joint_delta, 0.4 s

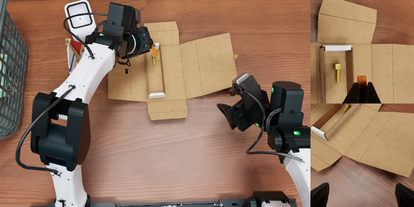R joints -2 61 38 -28 -26 -27, 292 -181 153, 60 43 -67, 58 -82 0, 69. L joints -15 120 93 -27 19 -33, 494 41 125, 44 -50 -75, 1 -83 56, 8. Camera 31 32 901, 32 -1 -95, -3 -100 0

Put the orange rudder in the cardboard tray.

R500500500500500500499 L500558445582519488496
